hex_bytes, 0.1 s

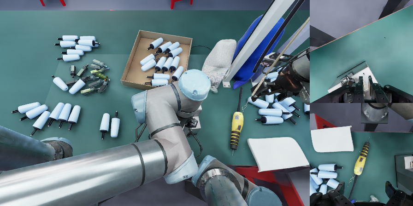R 392 496 250, -1 100 0, -100 -1 1, 87. L 92 619 198, 0 100 0, -90 0 43, 13. Camera 757, -1 90 43, 100 1 0

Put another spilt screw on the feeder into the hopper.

80080080080080080001680D7FD8417FF801819D8A
